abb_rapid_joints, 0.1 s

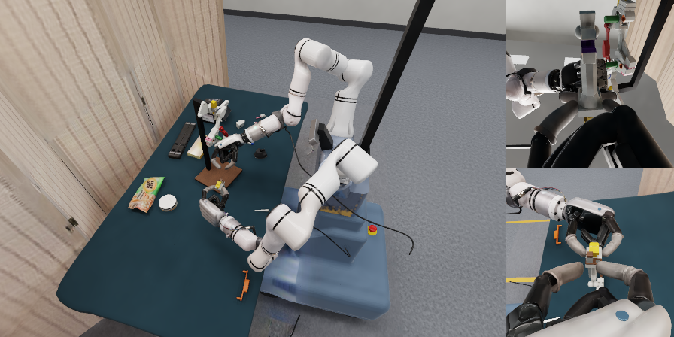R joints 142 -81 -14 -101 34 48 36, 397 171 272, -2 85 -52, 99 -4 -11, 14, tips 14 96 114, 4 115 148, -8 77 94, -25 82 78, -43 76 77. L joints -35 -75 6 -72 91 73 -88, 400 224 223, 1 -93 36, 100 -2 -8, 24, tips 18 95 116, 44 117 141, 34 76 79, 51 74 70, 61 81 51. Camera 133 785 1053, 15 -63 -76, -97 -24 0
T_ROB_R: MoveAbsJ [142.2,-80.7,-14.0,-101.0,34.0,47.8,36.4], vmax, fine, tool0;
T_ROB_R: g_MoveTo 14.3;
T_ROB_R: Set_thumb [14.2,96.5,113.7];
T_ROB_R: Set_index [4.5,114.5,148.2];
T_ROB_R: Set_middle [-8.0,77.4,93.8];
T_ROB_R: Set_ring [-24.7,81.6,77.5];
T_ROB_R: Set_little [-43.2,75.6,77.1];
T_ROB_L: MoveAbsJ [-34.7,-74.7,5.9,-71.6,91.5,73.2,-87.6], vmax, fine, tool0;
T_ROB_L: g_MoveTo 24.3;
T_ROB_L: Set_thumb [18.4,95.3,115.8];
T_ROB_L: Set_index [44.3,117.1,141.2];
T_ROB_L: Set_middle [34.2,75.6,78.7];
T_ROB_L: Set_ring [50.9,74.4,69.8];
T_ROB_L: Set_little [60.8,80.5,51.3];

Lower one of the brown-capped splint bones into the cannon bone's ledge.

T_ROB_R: MoveAbsJ [142.2,-80.6,-13.9,-101.0,33.7,47.8,36.4], vmax, fine, tool0;
T_ROB_R: g_MoveTo 22.1;
T_ROB_R: Set_thumb [14.2,96.6,113.3];
T_ROB_R: Set_index [4.5,113.9,147.9];
T_ROB_R: Set_little [-43.2,75.6,77.0];
T_ROB_L: g_MoveTo 0.0;
T_ROB_L: Set_thumb [18.6,95.0,116.4];
T_ROB_L: Set_index [44.2,116.5,141.0];
T_ROB_L: Set_middle [34.2,75.6,78.6];
